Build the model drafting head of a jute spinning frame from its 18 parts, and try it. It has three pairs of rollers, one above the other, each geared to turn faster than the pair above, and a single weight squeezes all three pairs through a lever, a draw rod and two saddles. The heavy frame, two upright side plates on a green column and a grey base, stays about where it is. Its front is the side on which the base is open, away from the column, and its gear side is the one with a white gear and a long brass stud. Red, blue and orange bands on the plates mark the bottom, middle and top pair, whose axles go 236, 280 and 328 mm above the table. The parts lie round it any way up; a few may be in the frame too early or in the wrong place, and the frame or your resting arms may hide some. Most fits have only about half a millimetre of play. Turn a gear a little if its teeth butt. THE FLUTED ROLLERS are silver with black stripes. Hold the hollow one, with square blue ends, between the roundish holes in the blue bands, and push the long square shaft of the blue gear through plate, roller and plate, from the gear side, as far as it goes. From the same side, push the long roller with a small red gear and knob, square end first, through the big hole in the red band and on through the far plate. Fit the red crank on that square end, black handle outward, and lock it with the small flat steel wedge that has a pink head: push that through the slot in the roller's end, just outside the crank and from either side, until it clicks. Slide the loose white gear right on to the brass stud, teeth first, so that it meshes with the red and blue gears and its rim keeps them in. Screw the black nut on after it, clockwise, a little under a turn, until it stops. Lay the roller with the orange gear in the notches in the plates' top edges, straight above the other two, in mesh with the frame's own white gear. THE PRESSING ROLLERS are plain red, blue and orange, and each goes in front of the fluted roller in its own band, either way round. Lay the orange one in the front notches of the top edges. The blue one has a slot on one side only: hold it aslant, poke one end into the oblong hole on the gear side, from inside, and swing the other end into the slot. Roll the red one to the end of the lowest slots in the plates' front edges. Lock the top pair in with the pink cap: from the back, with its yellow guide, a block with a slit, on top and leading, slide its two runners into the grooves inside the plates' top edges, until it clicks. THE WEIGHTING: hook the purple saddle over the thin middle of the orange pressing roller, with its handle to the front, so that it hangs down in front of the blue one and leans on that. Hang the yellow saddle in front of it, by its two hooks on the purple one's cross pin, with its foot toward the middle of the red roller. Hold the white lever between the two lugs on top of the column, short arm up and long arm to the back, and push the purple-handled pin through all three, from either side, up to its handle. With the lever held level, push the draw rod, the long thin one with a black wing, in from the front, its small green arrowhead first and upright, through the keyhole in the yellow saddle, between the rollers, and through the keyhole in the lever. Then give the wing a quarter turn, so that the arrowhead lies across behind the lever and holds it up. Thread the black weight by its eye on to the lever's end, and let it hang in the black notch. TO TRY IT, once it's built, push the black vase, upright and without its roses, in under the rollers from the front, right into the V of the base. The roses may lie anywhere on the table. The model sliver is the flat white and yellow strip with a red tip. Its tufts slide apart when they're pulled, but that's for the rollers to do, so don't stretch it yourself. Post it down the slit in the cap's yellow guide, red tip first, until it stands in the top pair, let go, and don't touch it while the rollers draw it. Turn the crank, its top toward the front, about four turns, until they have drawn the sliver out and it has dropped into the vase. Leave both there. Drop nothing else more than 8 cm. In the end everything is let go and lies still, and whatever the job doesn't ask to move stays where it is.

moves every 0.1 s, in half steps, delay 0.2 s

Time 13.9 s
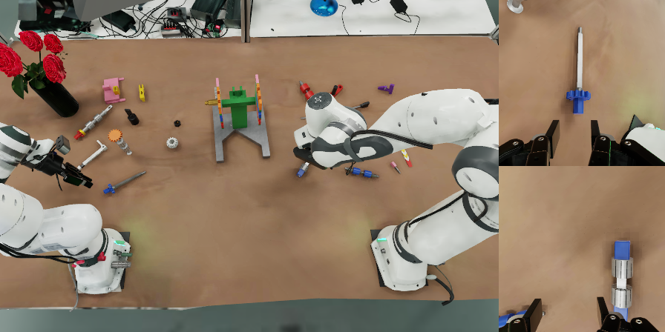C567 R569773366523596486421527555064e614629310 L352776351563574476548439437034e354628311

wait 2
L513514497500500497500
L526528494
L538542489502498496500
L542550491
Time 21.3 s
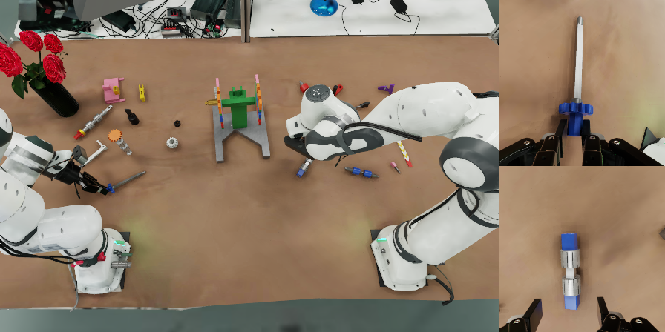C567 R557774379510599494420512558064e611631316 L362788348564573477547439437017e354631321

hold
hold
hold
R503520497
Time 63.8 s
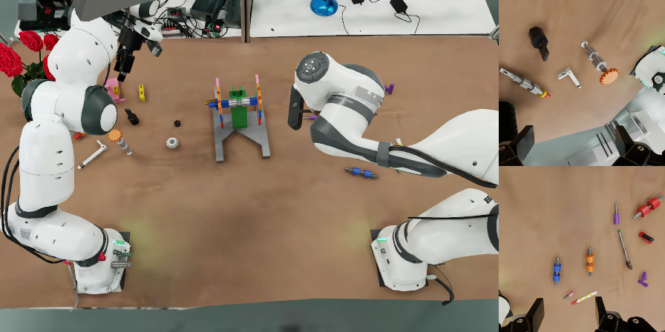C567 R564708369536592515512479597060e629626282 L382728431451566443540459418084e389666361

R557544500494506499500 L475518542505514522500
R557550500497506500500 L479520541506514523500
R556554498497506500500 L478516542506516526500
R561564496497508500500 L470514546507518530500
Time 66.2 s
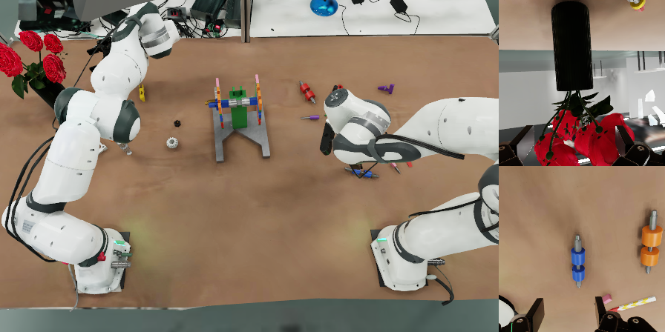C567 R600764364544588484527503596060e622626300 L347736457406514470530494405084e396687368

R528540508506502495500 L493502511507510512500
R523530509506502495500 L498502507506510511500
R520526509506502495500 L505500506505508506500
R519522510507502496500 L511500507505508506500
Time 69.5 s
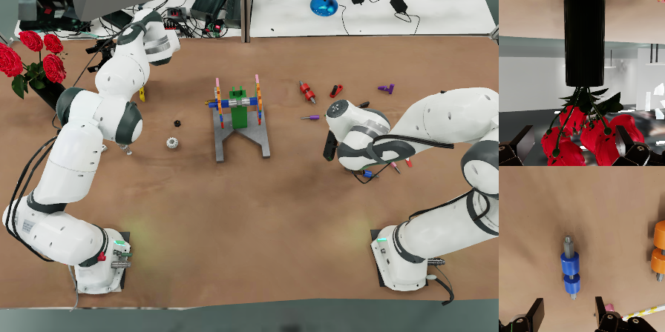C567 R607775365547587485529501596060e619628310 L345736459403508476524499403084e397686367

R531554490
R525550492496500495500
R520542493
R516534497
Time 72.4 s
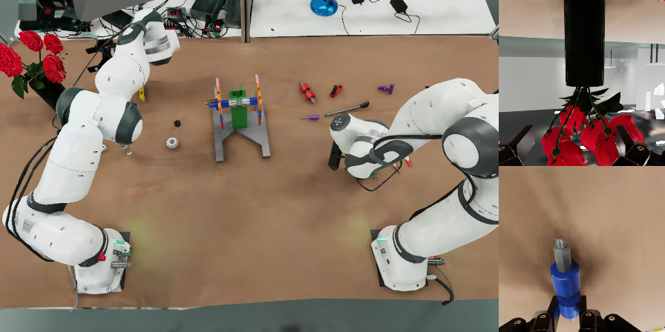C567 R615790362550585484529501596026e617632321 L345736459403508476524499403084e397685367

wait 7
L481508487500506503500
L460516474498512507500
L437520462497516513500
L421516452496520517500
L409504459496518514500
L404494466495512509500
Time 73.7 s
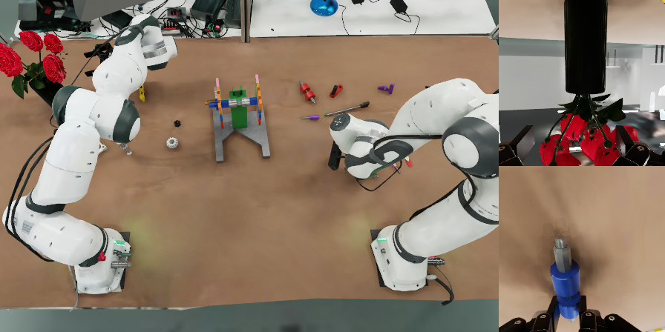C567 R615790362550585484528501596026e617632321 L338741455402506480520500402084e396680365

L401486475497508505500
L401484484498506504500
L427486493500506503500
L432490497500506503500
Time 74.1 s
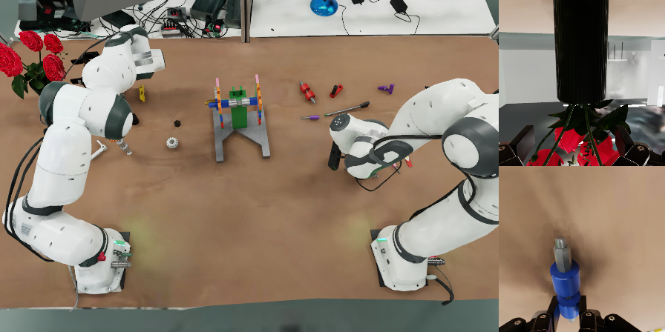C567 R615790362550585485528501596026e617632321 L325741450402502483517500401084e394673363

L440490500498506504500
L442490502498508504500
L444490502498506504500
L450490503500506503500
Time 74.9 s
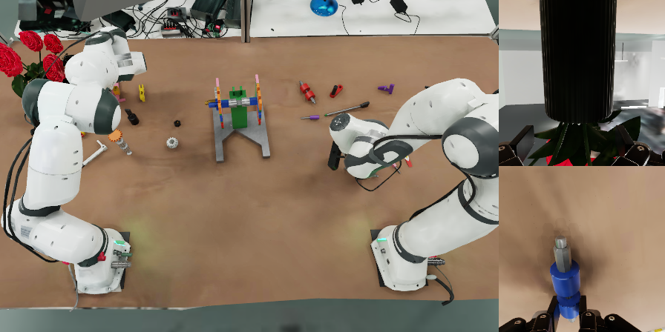C567 R615790362550585484529501596026e617632321 L310742447402503483517500401084e388669363

L476488509499506506500
L472488510499506506500
L471488509498506504500
L474490509498506504500
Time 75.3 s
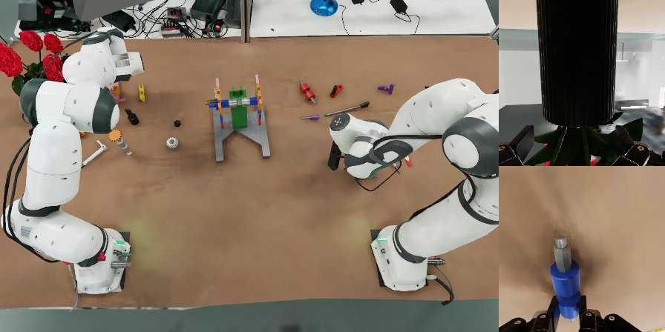C567 R615790362550585484529501596026e617632321 L308742447401503483517500401084e387668363

L479488509500506503500
L486488512500506503500
L489486512500506503500
L489486512498506504500
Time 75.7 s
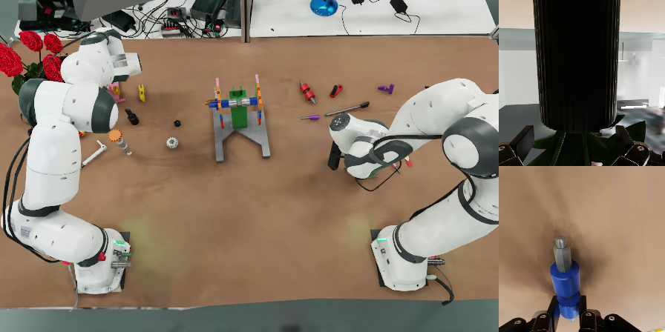C567 R615790362550585484529501596026e617632321 L306742447402503483517500401084e387668363

L489488512498506504500
L489488512498506504500
L489488512498506504500
L489488512498506504500
L491492508
L493494504
L497498503
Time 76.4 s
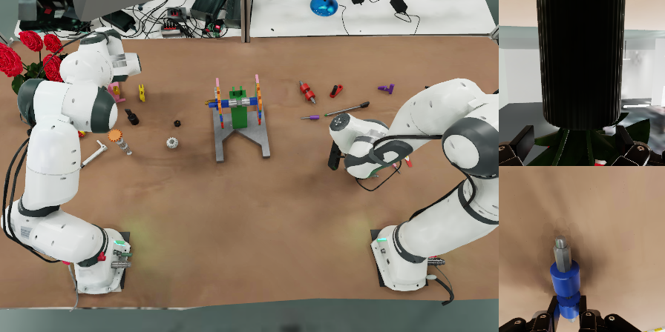C567 R615789362550585484529501596026e617632321 L305741448401502485515499401084e386668363

hold
hold
hold
L501498502500500500460
L501500502500500500460
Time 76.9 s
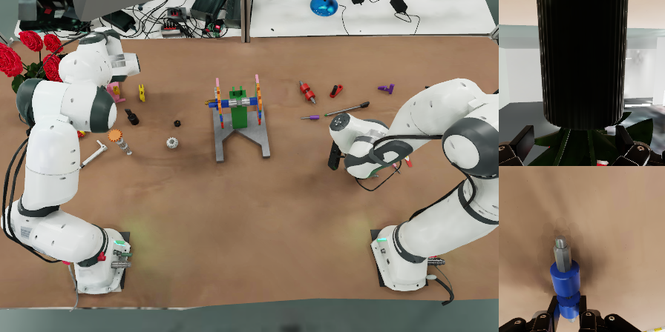C567 R615789362550585484529501596026e617632321 L305740448401502485515499401084e386667363

L501500502500500500460
L501500502500500500460
L501500502500500500460
L501500502500500500460
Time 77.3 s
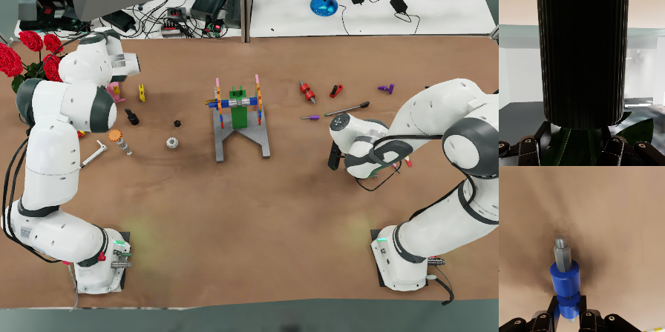C567 R615789362550585484529501596026e617632321 L305740448401501485515499401042e386667363

L500500500500500500472
L500500500500500500487
hold
hold
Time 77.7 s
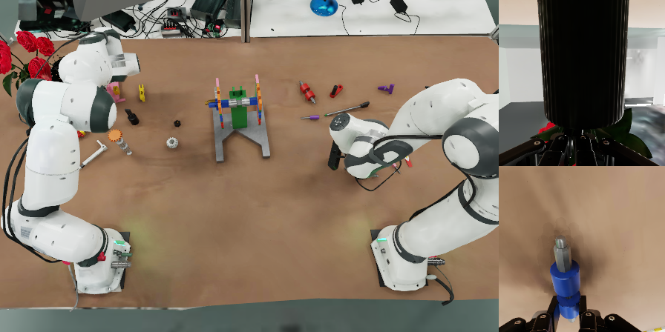C567 R615789362550585484529501596026e617632321 L305740448401501486514499401000e386667363

hold
hold
hold
hold
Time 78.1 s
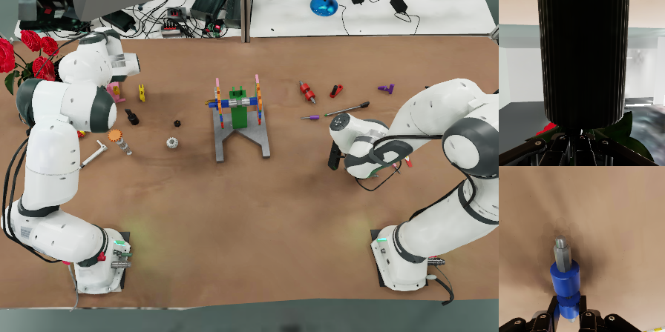C567 R615789362550585484529501596026e617632321 L305740448401502486514499401000e386667363

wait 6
L500500500500500500540
L500500500500500500540
L500500500500500500540
L500500500500500500540
L500500500500500500540
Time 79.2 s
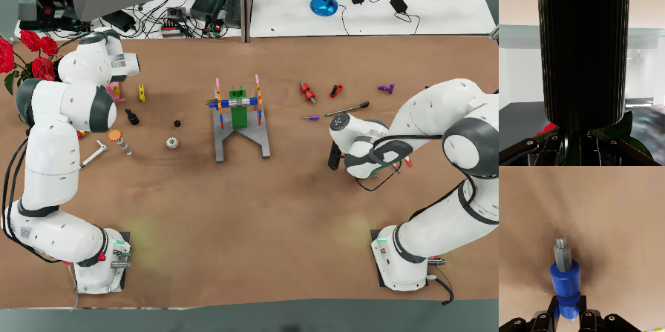C567 R615789362550585484529501596026e617632321 L305740448401502486514499401025e386667363

L500500500500500500540
L500500500500500500536
L500500500500500500524
L500500500500500500512
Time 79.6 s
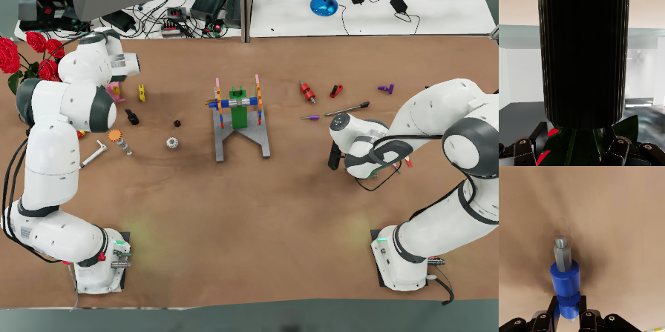C567 R615789362550585484529501596026e617632321 L305740448401502486514499401072e386667363

hold
hold
hold
hold
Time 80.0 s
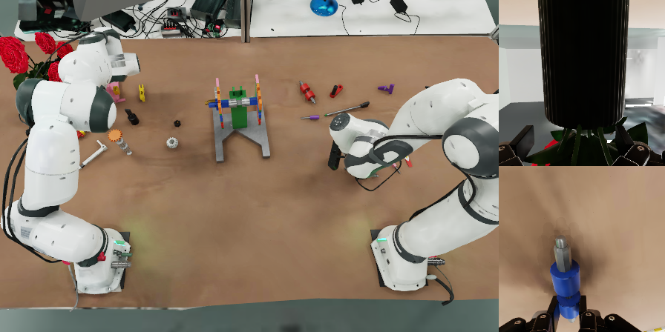C567 R615789362550585484529501596026e617632321 L305740448401502486514499401084e386667363

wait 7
L495498497
L488496495
L488496495
L484496493
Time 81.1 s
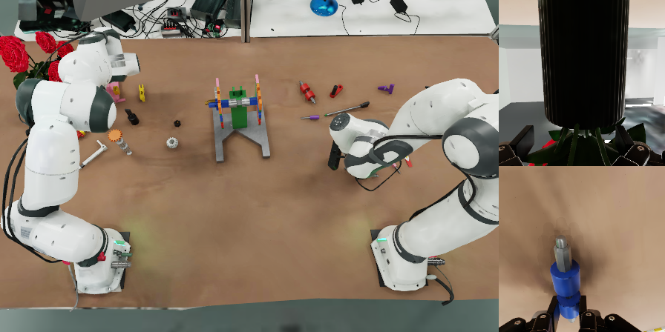C567 R615789362550585484529501596026e617632321 L304740448401501486514499401084e386667363

L484496493
L485496494
L485496494502502496500
L483496496
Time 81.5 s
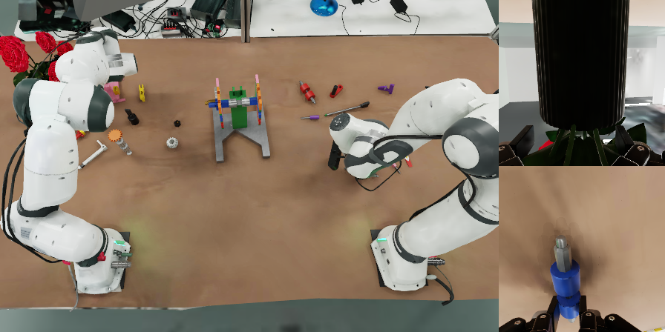C567 R615789362550585484529501596026e617632321 L302739447401501485515499401084e385666362

L483496496
L486498496
L492500496
L496502498
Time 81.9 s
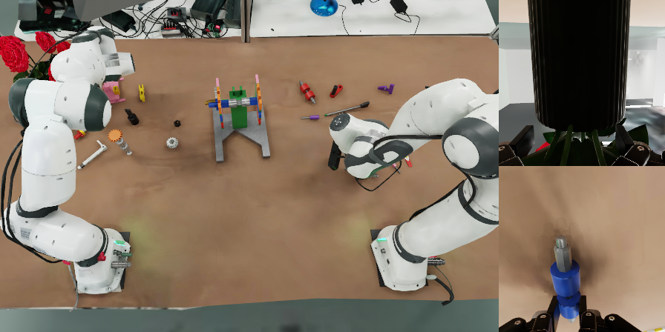C567 R615789362550585484529501596026e617632321 L300738446401503485515499401084e384665362

hold
hold
hold
hold
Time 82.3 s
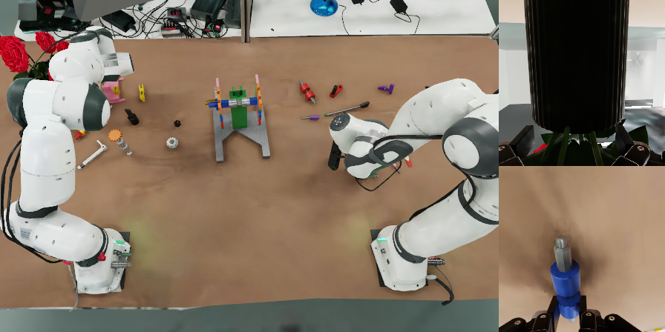C567 R615789362550585484529501596026e617632321 L300739446401503485515499401084e383664361

L498498501500500500460
L498496501500500500460
L500496500500500500460
L501498502500500500460
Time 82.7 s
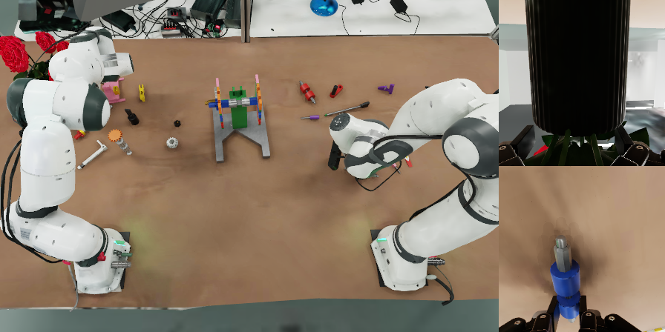C567 R615789362550585484529501596026e617632321 L300739446401503486514500401067e383664361

L501498502498500501460
L503498500498500501460
L502498499498500501463
L503498500498500501463
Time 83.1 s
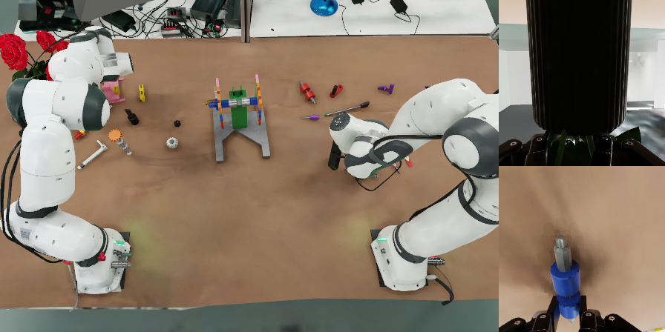C567 R615789362550585484529501596026e617632321 L299739446401504486514500401037e383664361

L503498500498500501463
hold
hold
hold
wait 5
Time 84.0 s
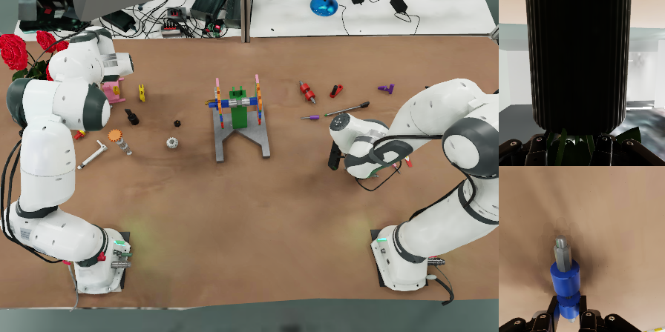C567 R615789362550585484529501596026e617632321 L300739446401503486514500401037e383664361

hold
L501482502
L503466500
L506452501
L510440499
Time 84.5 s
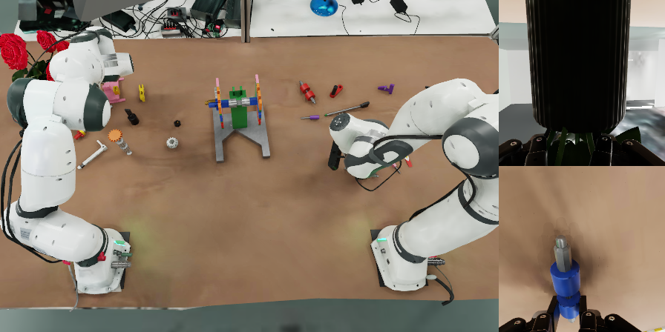C567 R615789362550585484529501596026e617632321 L300738446401503486514500401037e384663361

L512434498
L515432496
L512448493
L509466492
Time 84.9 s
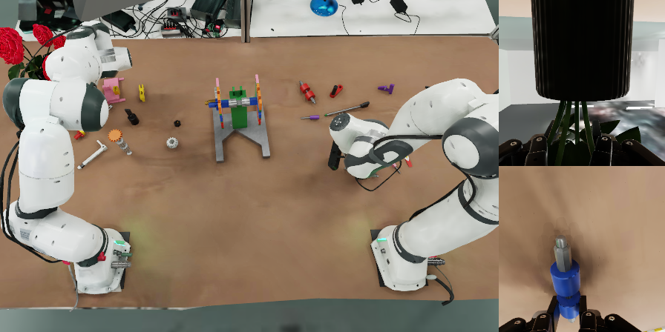C567 R615789362550585484529501596026e617632321 L300731447401504486514500401037e384660359

L506480492
L505486493
L506488495
L506488495
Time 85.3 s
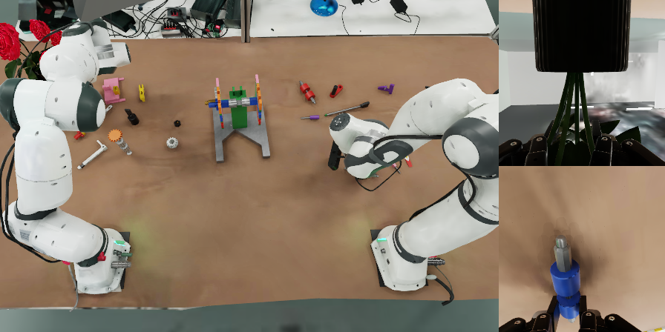C567 R615789362550585484529501596026e617632321 L301728447401504486514500401037e383658357

L505490496
L505492496
L503496497
hold
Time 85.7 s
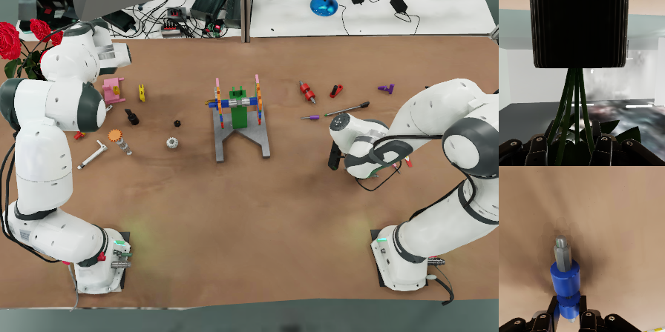C567 R615789362550585484529501596026e617632321 L302726447401503486514499401036e384658357

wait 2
L502486499
L502472499
L504462499
L504456499
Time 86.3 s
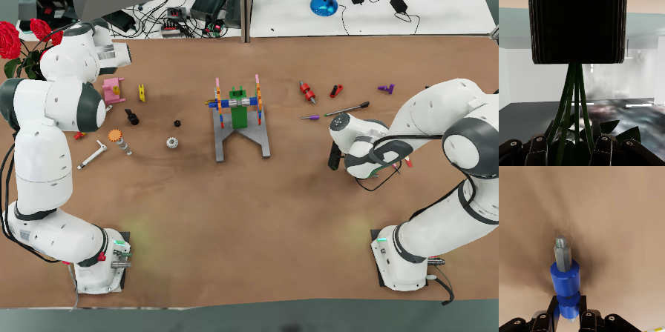C567 R615789362550585484529501596026e617632321 L302725447401502486514499401036e384657356

L504456499
L504458499
L503458497
L503460497
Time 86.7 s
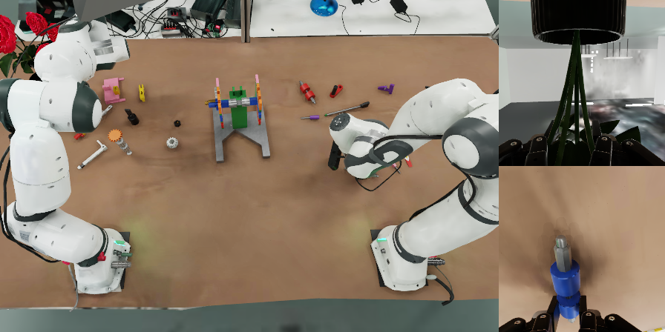C567 R615789362550585484529501596026e617632321 L303718447401503486514499401036e383654354

L503458497
L504456499
L506446498
L507436499
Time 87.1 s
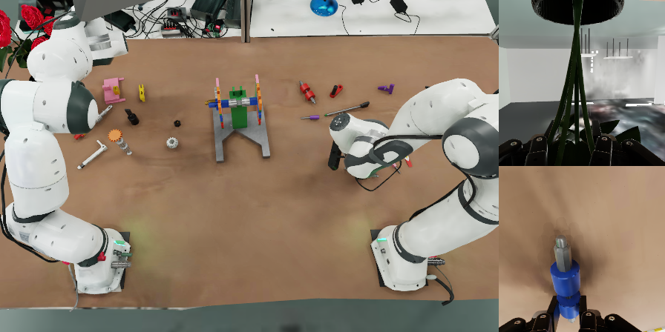C567 R615789362550585484529501596026e617632321 L303711447401503486514499401036e382651351

L513414500
L516396500
L518374500
L521362503
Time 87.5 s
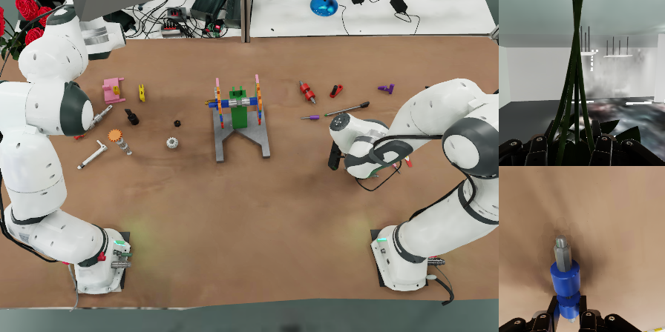C567 R615789362550585484529501596026e617632321 L305699446401502486514499401036e381647347

L495364504506500495490
L470370504512500493490
L436414496519498489490
L413454489524498488490
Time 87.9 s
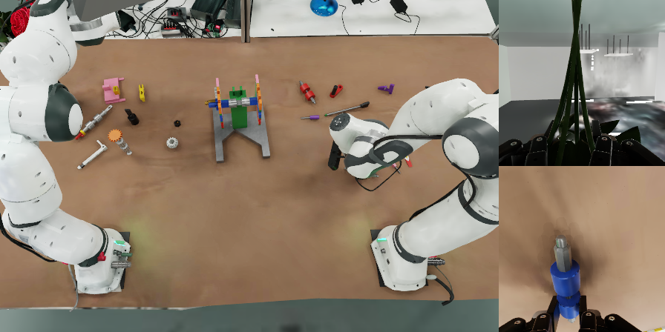C567 R615789362550585484529501596026e617632321 L307679446401504487513501401036e379641340

L397488489526498484490
L422508497521500488490
L427526490523500486490
L433538485524500485490
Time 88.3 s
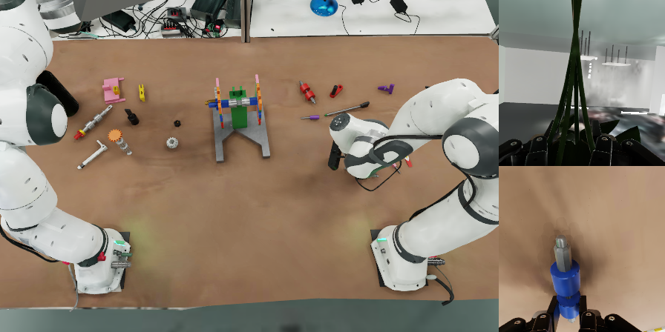C567 R615789362550585484529501596026e617632321 L294670442402510485516509402036e374637335

L425544479528500484490
L441538482523500486490
L438542476523498484490
L439546470524498482490
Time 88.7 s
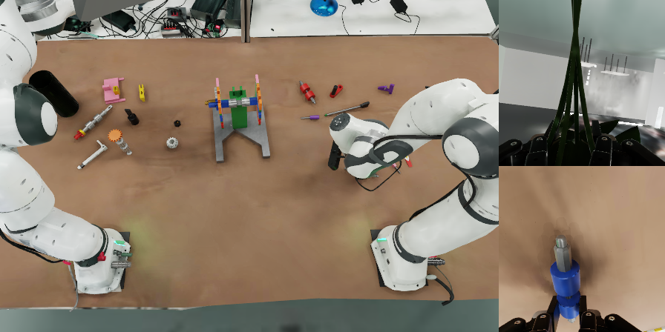C567 R615789362550585484529501596026e617632321 L284674439402515485517517403036e370636333

L433554467529496481490
L448546475524496482490
L447550471526496481490
L448554468529494479490
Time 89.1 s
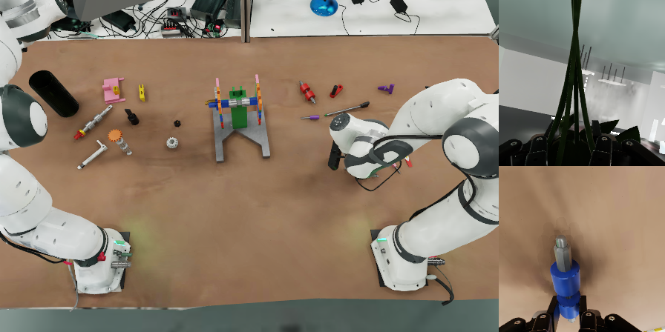C567 R615789362550585484529501596026e617632321 L275679433403520485520524405036e367634330

L442560462532494479490
L437566456533492477490
L438568453535490476490
L442568452535490476490
